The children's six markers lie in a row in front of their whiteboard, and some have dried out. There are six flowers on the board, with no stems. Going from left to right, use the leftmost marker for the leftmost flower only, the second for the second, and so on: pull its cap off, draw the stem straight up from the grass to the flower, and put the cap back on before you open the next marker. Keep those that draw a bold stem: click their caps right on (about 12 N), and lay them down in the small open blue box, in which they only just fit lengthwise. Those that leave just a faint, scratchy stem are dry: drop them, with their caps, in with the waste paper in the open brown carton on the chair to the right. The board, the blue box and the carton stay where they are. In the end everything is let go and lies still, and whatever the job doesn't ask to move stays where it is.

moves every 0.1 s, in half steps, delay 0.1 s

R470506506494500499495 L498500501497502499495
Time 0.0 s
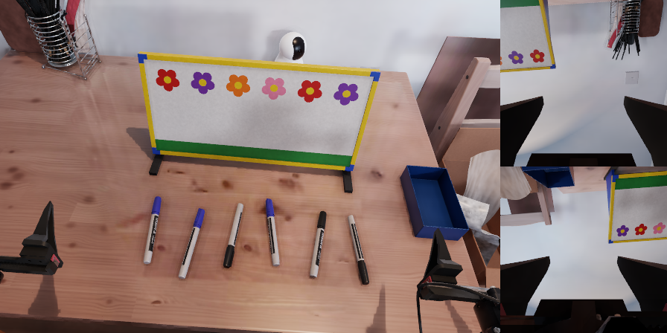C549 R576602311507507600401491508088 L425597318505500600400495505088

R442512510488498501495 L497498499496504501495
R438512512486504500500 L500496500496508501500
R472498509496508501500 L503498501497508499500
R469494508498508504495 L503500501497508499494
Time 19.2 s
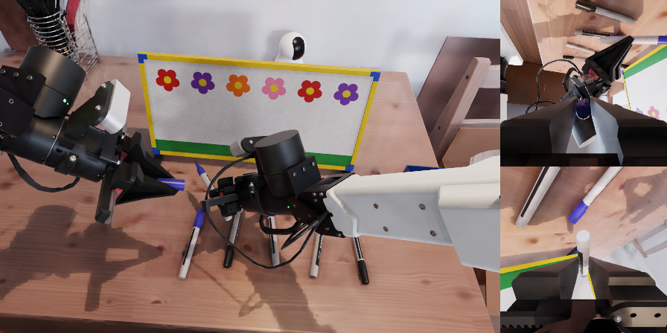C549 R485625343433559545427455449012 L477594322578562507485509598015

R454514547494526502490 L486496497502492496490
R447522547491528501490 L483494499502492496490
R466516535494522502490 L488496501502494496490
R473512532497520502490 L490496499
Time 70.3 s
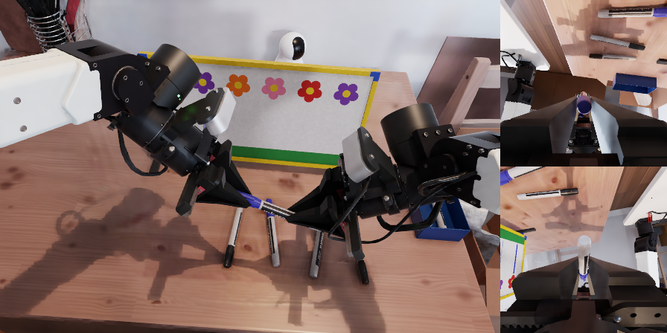C549 R515604317414551504485482403012 L502598320572566479513517598015

R511516502497504492490 L491504504499498506490
R512516504496504491490 L491504504
R512516504496504491490 L491504504
R512516504498506489490 L491504504
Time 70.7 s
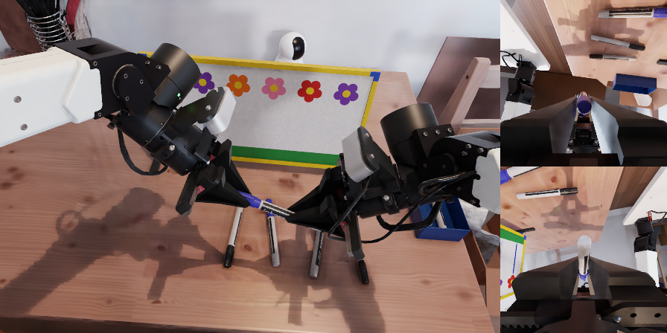C549 R515603317414551503486482403012 L502598320572566479513517598015

R513516501498506489490 L491506504
R513518501498506489490 L491506504
R511518502496504491490 L491506504501496504490
R511518502496504491490 L491506504501496504490
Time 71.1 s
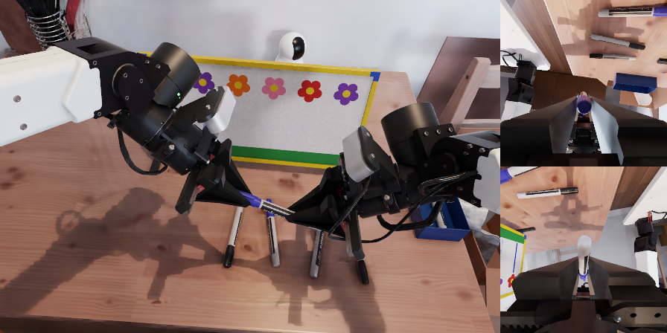C549 R515603317414551504486483403012 L502598320572566479513517598015

R503508501498502497490 L497506499499498503490
R497498499500500500490 L504504495498500501490
L505502497498500501516
L503502498498500501516
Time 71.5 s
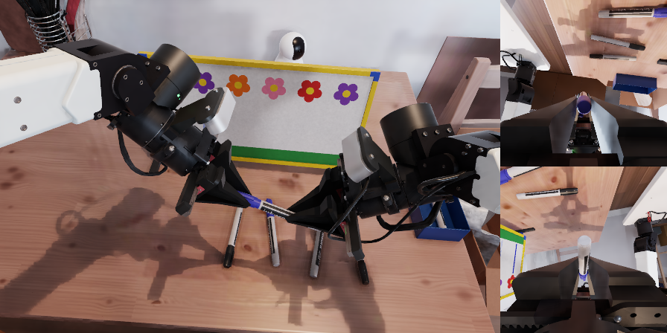C549 R515603317414551503486482403012 L502598320572566479513517598016

L503502498501500502512
L511498495
L513498494
L512496492
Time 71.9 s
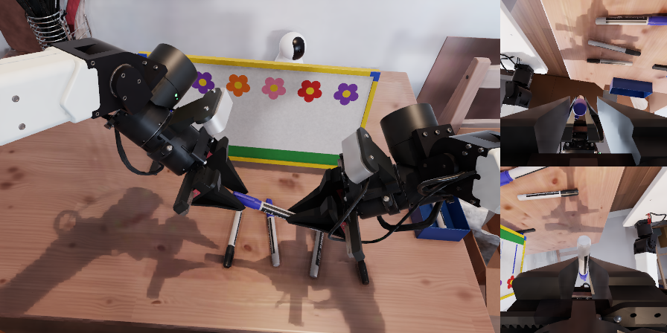C549 R515604317414552503486483402012 L500599321571568480511517598029

L508496494
R517506496 L492492498498502497505
R534512494 L475486502498502497505
R558512500496510498490 L467486505499498498500
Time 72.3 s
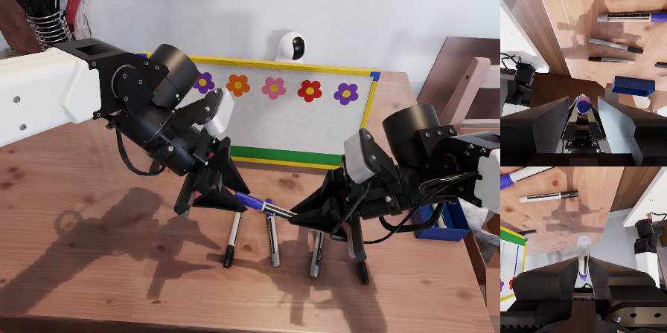C549 R517605317415552504485482403012 L500598320571567479512517598032

R568506508492518496490 L471486503502496499500
R567504511491520494490 L476490499502494496500
R570508511490522492490 L474492501502494496500
R574506513491524489490 L476490504502494496500
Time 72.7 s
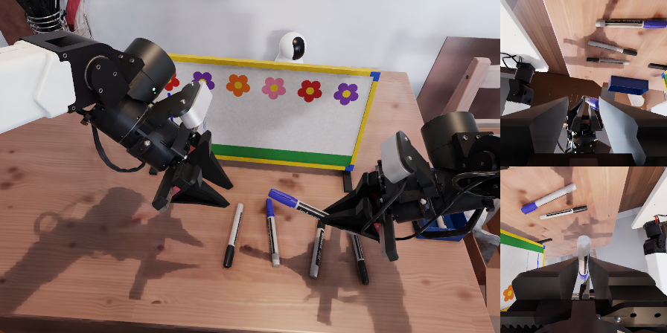C549 R530606319417555511472478407012 L494596321572567482509517598034

R572506514491522489490 L477490506502494496500
R569506514492522491490 L476490504502494496500
R572506514492524491490 L475490502503494498500
R570504516492524491490 L478490503
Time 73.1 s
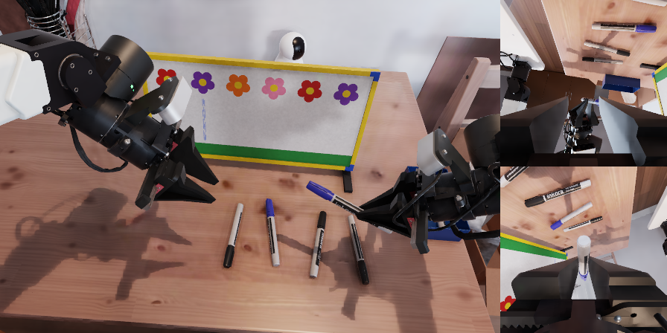C549 R544608322424561521456474414012 L489595322574566486505515599034

R572504514492522491490 L476490504502496496500
R574506513491524489490 L472492502501494497500
R571508513491522489490 L474490501501494497500
R570508516492522491490 L487494499
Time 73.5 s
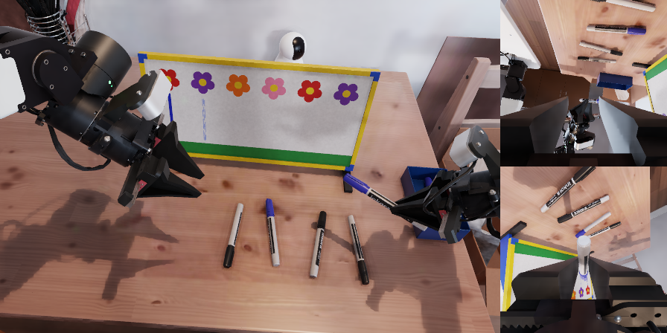C549 R558609325432567529441473424012 L485593323575565491501513599034

R573508516490524492490 L496498498
R571506513489524491490
R571508513489524491490
R574510513489526491490
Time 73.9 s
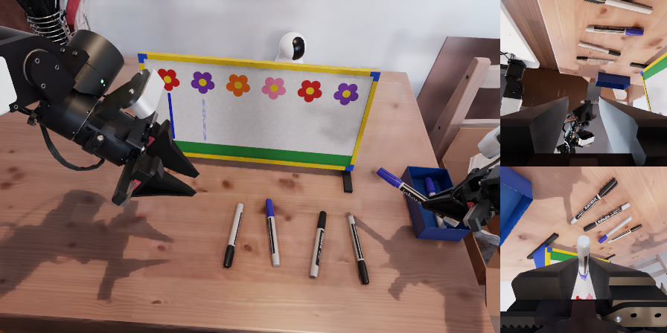C549 R572610328441573535428473435012 L484593323576565491500513599034

R572510514490526492490
R572510514490526492490
R575510515490526492490
R572510514490524492490
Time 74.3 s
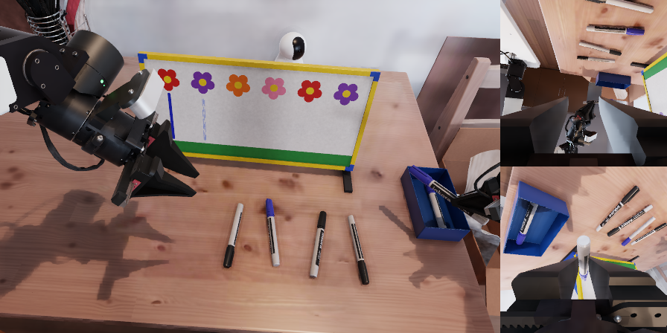C549 R585612331452578539417474450012 L484593323576565491500514599034

R572512514489524491490
R574512513489526491490
R574512513489526491490
R575514515492526491490
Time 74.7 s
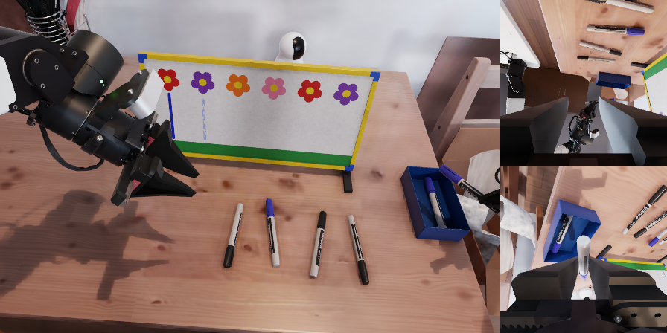C549 R599615334463584540409476466012 L484593323576565491500514599034

R576514517492526491490
R575514515492526491490
R575514515491526489490
R577514514489526491490
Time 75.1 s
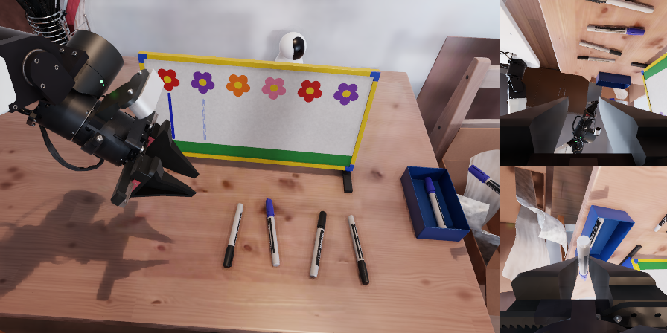C549 R613618337474588540404480483012 L484593323576565491500514599034

R575514515489526491490
R574516513490528492490
R575518512490528492490
R574518511491526489490
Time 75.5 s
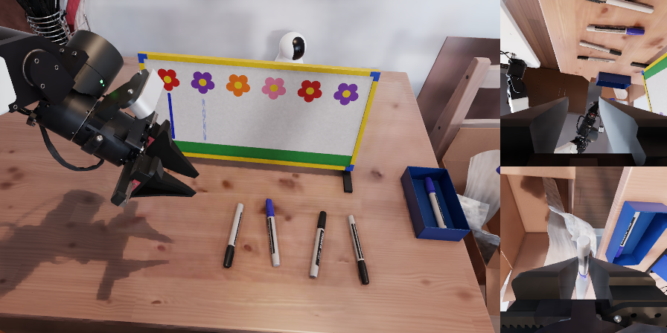C549 R627621340486592537401485500012 L484593323576565491500514599034

R573524512491524489490
R572530514492524491490
R571532513493524493490
R568538512493520493490
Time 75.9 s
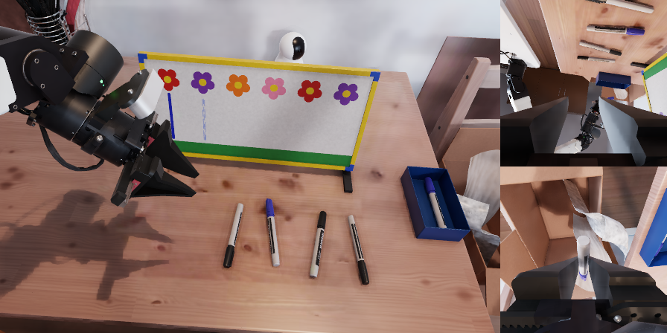C549 R640626342497594533402491516012 L484593323576565491500514599034

R565544514494516494490
R561546512494514494490
R545532506497510495490
R538526506498508497490
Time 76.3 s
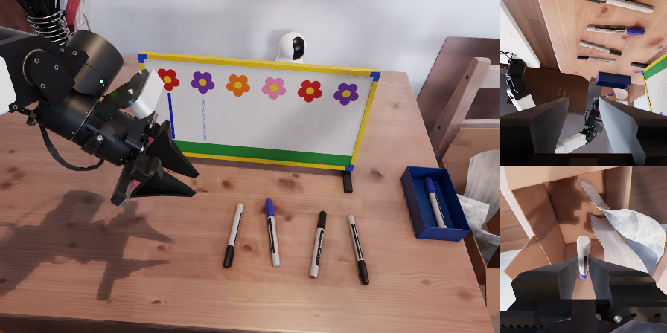C549 R651634345503596529403495525012 L484593323576565491500514599034

R534524508498508497490
R532528505498508497490
R527524504498506497490
R525518505498506497490
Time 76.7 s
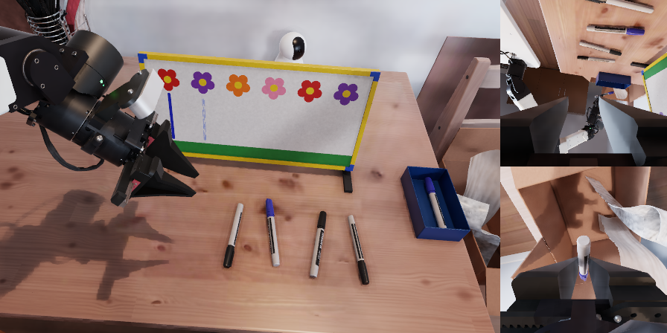C549 R657638346505596528404497529012 L484593323576565491500514599034

R519514504
R517514501
R516514499497504499490
R516516499
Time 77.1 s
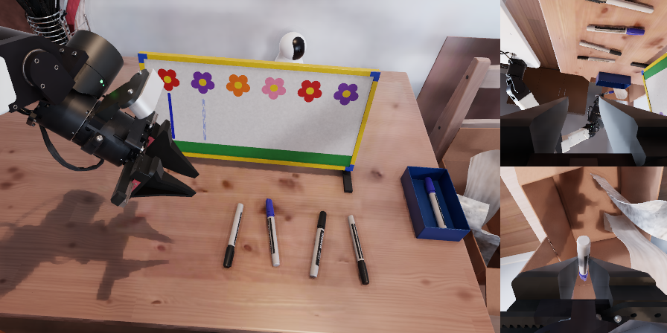C549 R660641347507596527405498531012 L484593323576565491500514599034

R514516500497504499490
R511510498
R508506497
R505504497
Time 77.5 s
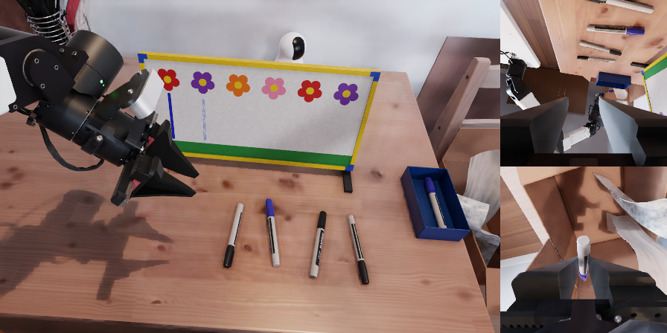C549 R661642347507596526405499532012 L484593323576565491500514599034

R503506498
R503506498
R505506497
R503504498
hold
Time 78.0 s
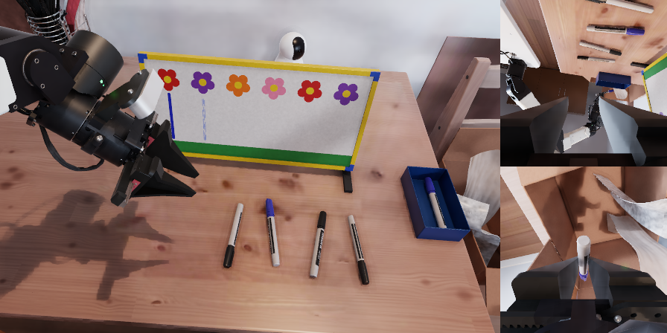C549 R662643347508596526406499533012 L484593323576565491500514599034

hold
hold
R500500500502500499522
R500500500502502499522
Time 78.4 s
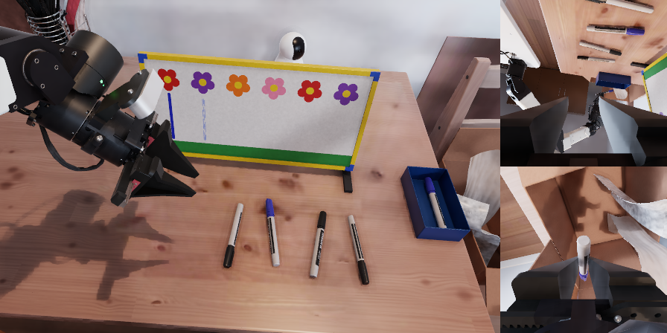C549 R662643347508596526406499533014 L484593323576565491500514599034

R500500500500500500517
hold
hold
hold
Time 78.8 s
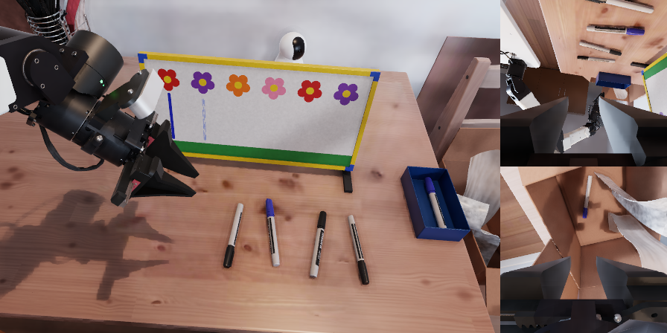C549 R662643347508596526406499533033 L484593323576565491500514599034

hold
R473486496502500499500 L497500499502498499500
R446472495503498498500 L493500500502496499500
R437458503508498497500 L492498503503494498500
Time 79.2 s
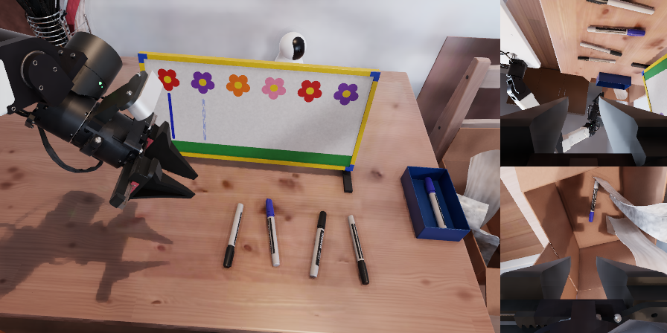C549 R659642345508596525406499533033 L483593322576565491500514599034

R458468509508500497500 L494500502
R459472503506500498500 L496500501
R446470498506500498500 L494500502502496499500
R433460501509498499500 L492498503502494499500
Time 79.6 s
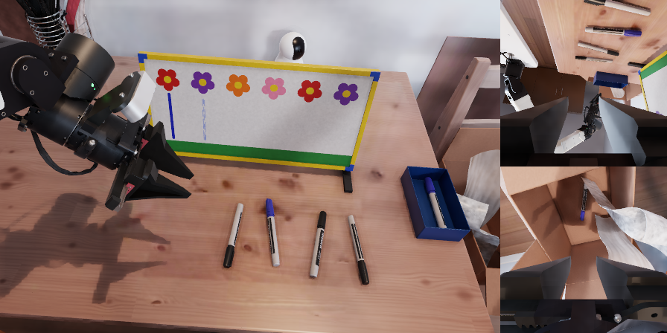C549 R649636345508596528405499531033 L482593322576564494498512599034

R457470504508500497500 L495498503
R455478501506500498500 L494500502502494499500
R440480497506500498500 L493502500502494499500
R428472497509500499500 L492500503502494499500
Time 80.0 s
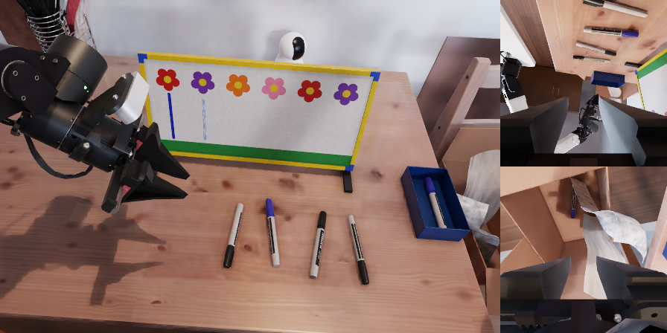C549 R638631344509594532405499530033 L480593322577564497495512599034

R455478501508502497500 L495500503
R456486498506502498500 L495500503502496499500
R442490493506500498500 L494500502502494499500
R427486491508498497500 L491500501502494499500
